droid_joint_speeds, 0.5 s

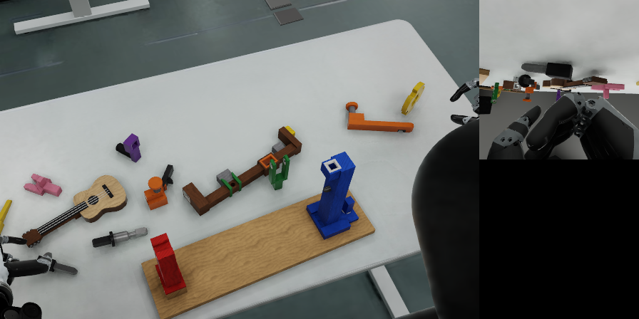R joints 18 -74 36 96 -41 -27 20, 442 -320 206, 43 90 -8, 89 -41 21, 28, tips -46 123 178, -51 174 197, -52 124 145, -72 130 134, -91 136 124. L joints -21 54 -39 -87 51 23 23, 442 407 62, 61 -64 -46, 69 72 -9, 50, tips 51 104 186, 54 188 196, 55 125 144, 76 130 135, 96 133 126. Camera -14 172 858, 56 -15 -82, -26 -97 0

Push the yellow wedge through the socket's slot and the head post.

[0.00, 0.00, 0.00, 0.00, 0.00, 0.00, 0.00, 0.65, 0.000, 0.000, 0.000, 0.000, 0.000, 0.000, 0.000, 0.000, 0.000, 0.000, 0.000, 0.000, 0.000, 0.000, 0.000, -0.15, -0.06, 0.04, 0.15, 0.05, -0.04, 0.19, 0.39, 0.000, 0.000, 0.000, 0.000, 0.000, 0.000, 0.000, 0.000, 0.000, 0.000, 0.000, 0.000, 0.000, 0.000, 0.000]
